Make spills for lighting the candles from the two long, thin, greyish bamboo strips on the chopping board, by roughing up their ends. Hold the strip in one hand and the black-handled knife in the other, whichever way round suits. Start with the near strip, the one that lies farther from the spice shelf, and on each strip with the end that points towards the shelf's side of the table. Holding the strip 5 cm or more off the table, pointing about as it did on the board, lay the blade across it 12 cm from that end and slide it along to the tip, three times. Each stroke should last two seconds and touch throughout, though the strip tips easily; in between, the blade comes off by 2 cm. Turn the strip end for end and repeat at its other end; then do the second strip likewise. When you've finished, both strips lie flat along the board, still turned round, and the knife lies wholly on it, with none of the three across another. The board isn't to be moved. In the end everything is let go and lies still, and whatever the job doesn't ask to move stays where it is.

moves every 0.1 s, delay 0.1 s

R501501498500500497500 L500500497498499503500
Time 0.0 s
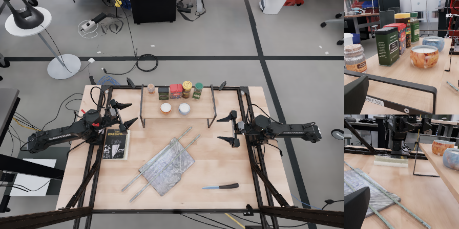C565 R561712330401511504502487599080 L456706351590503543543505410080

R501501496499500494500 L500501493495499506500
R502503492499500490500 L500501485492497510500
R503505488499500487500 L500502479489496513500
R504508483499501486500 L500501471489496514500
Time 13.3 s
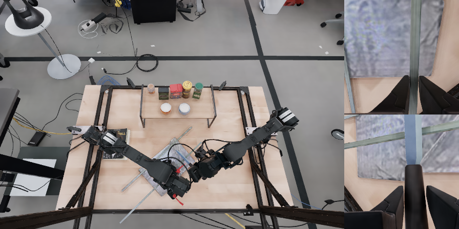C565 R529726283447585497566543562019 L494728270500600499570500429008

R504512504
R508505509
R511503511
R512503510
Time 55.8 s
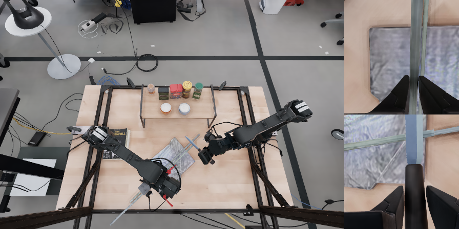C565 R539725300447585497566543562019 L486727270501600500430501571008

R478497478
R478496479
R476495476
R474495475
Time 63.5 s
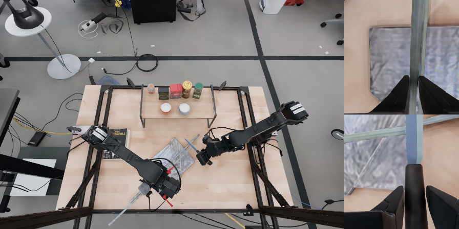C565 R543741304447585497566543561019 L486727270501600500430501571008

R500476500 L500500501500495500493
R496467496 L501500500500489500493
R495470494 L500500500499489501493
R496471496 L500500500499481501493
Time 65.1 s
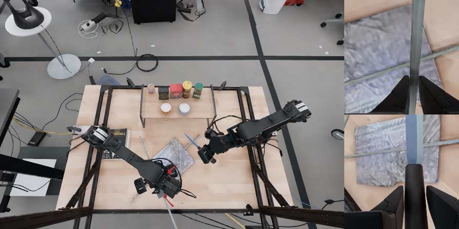C565 R538707300447585497566543562019 L486727269500600500418500443008

R500495499 L500501500499461501493
R500496500 L500501500499452501493
R500497500 L500500500498445501493
R500498500 L500500500498445501493
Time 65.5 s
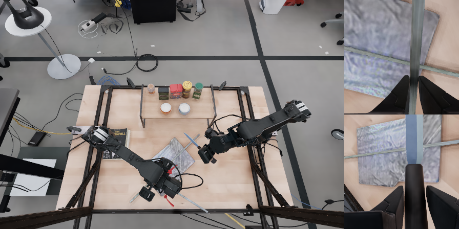C565 R538706300447585497566543562019 L487727270500600500467500406008

R499497500 L500500500499445501493
R500498500 L500500499499445501493
R500498500 L499500499499450501493
R500497500 L500501501499455501493
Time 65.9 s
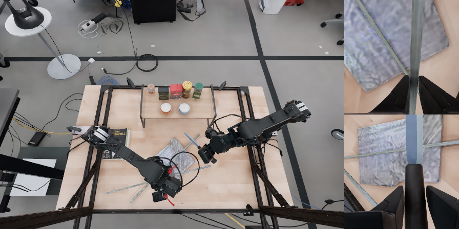C565 R538705300447585497566543562019 L487727270500600499541499409008

R500497500 L500501500499467500493
R500497501 L499500500499476500493
R499498500 L500500500500488500493
L500501500500496501493
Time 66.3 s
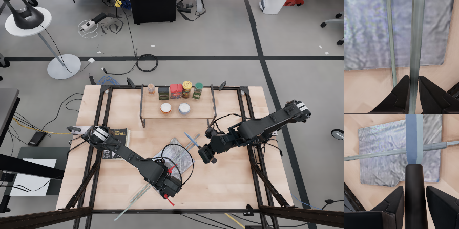C565 R538704300447585497566543562019 L487727270500600499571499429008

hold
hold
hold
hold
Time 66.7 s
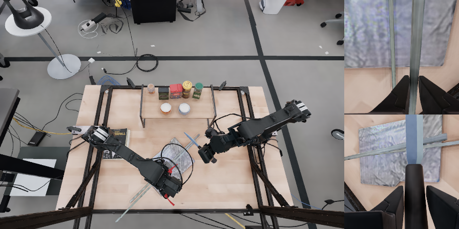C565 R538704300447585497566543562019 L487728270500600499570500429008

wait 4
R491504489
R481508479
R478509477
R477509477
R476511476
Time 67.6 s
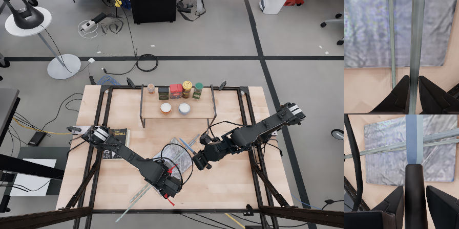C565 R530708291447585497566543562019 L487728270499600499570500429008

R475511476
R477512477
R478512479
R488517487
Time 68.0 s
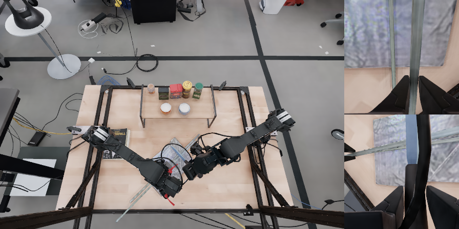C565 R521713282448585497566543562019 L487728270500600499570500429008

R496520496
R501522502
R503522503
R506512506
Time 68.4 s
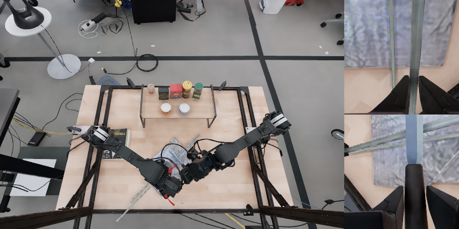C565 R520721281447585497566543562019 L487728270499600499570500429008

R509503509
R512502512
R511500510
R511500510
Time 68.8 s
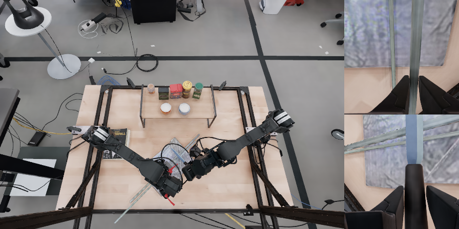C565 R524721285447585498566543562019 L487728270499600499570500429008

R511500510
R511500510
R510499510
R510500511
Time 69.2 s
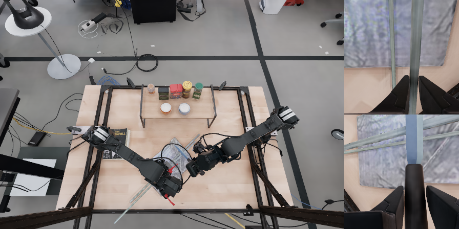C565 R528721289447585497566543561019 L487728270499600499570500429008

R511501511
R511500511
R511500511
R511500511
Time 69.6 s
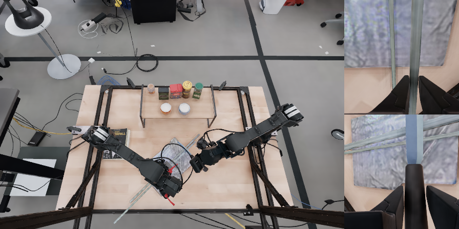C565 R532721293447585497566543561019 L487728270499600499570500429008

R511500510
R511501510
R510500510
R511501511
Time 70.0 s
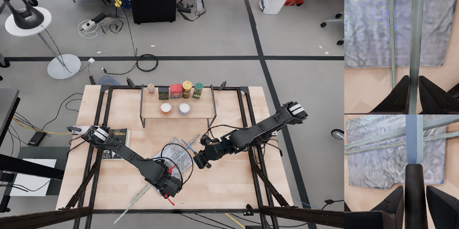C565 R536720297447585497566543561019 L487728270499600499570500429008

R511500511
R512500510
R511500510
R511501510
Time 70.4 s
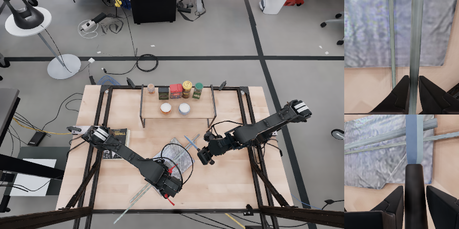C565 R541720302447585497566543561019 L487728270499600499570500429008

R510500511
R507495506
R504489503
R493483492
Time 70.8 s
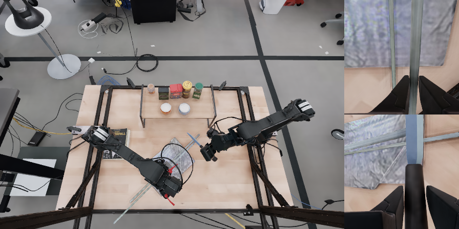C565 R544718304447585497566543561019 L487728270499600499570500429008

R485482484
R478488477
R475497476
R478503479
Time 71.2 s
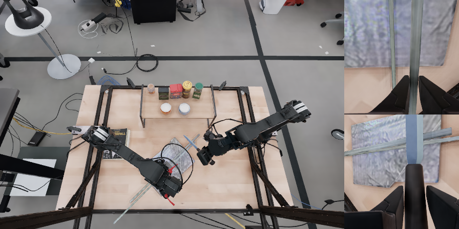C565 R536713296447585497566543562019 L487728270499600499570500429008

R478502478
R476503475
R475503475
R477506477
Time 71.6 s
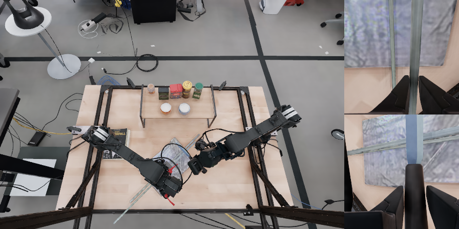C565 R526715287447585497566543562019 L487728270499600499570500429008

R479509479
R487515488
R495520495
R500519500
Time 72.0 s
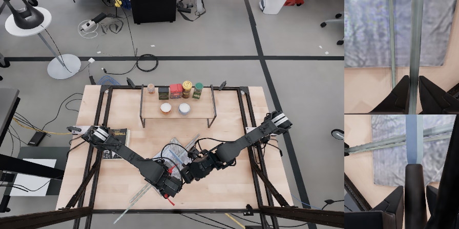C565 R520720282447585497566543562019 L487728270499600499570500429008

R501517501
R505508505
R508504510
R511501511
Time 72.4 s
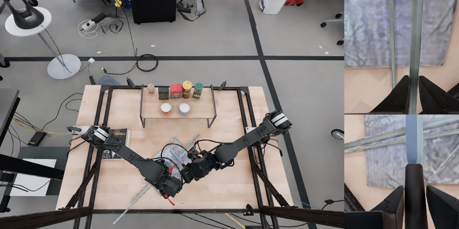C565 R522724283447585498566543562019 L487728270499600499570500429008

R512501510
R511501510
R511501511
R511501511
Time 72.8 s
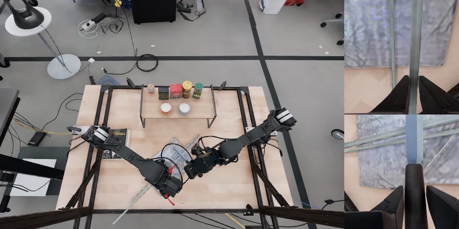C565 R526724288447585498566543561019 L487728270499600499570500429008

R511501511
R511502511
R511502511
R511502511
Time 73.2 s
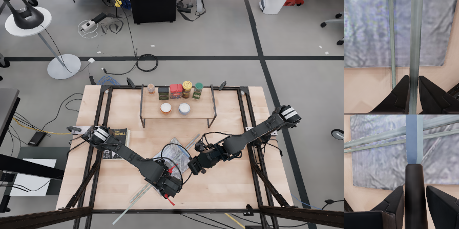C565 R531724292447585497566543561019 L487728270499600499570500429008

R511501511
R511501510
R511501510
R511502511
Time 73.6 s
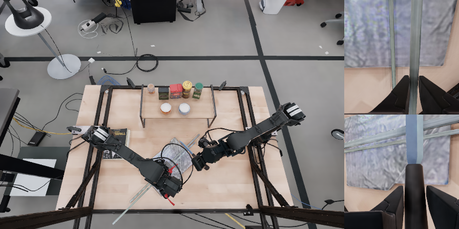C565 R535724296447585497566543561019 L487728270499600499570500429008

R511501511
R511501510
R511501510
R511502510
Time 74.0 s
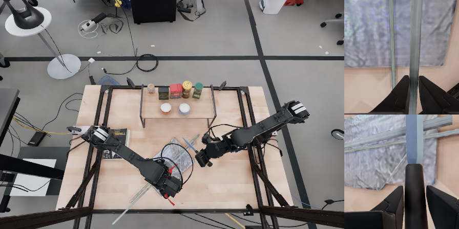C565 R539724300447585497566543561019 L487728270499600499570500429008

R511502510
R511502511
R511501511
R508495507
